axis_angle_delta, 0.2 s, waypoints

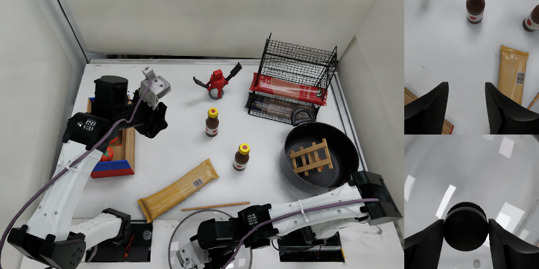R -62 19 99, -22 51 -83, 89 46 5, 47. L 264 161 293, 56 -59 -58, -73 -69 0, 40. Camera -155 46 951, 49 -1 -87, 0 -100 1

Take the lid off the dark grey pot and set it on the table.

right position: -1.3 0.0 -1.7; rotation: 0.03 0.70 0.71 3.6; gripper: 0.2
left position: 0.0 0.0 0.0; gripper: 4.0
